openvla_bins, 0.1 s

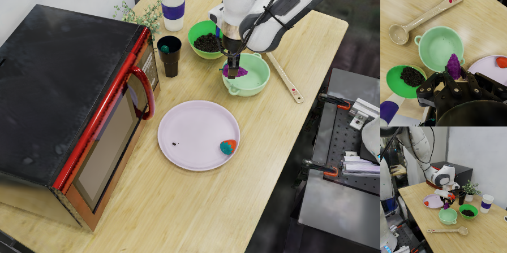R 129 -173 1146, 2 54 84, -8 84 -54, 41. Camera 972, 0 -54 -84

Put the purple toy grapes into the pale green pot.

132 124 132 128 128 128 4
